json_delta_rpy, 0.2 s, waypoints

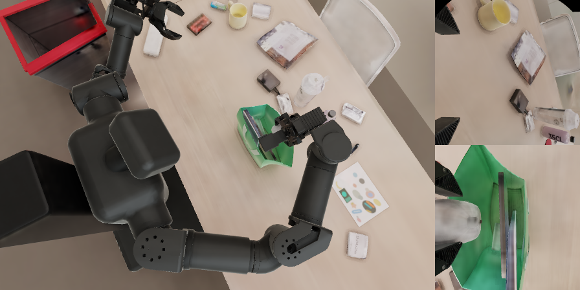R 497 -60 300, 8 17 -98, -2 98 17, 62. L 381 549 218, 72 -39 -58, -50 -87 -3, 108. Camera 160 -222 1215, 11 23 -97, 90 -44 0

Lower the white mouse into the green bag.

{"right": {"position": {"x": 0.8, "y": 2.3, "z": -83.5}, "rotation": {"roll": -1.0, "pitch": -0.6, "yaw": 1.3}, "grip": 0.20}}
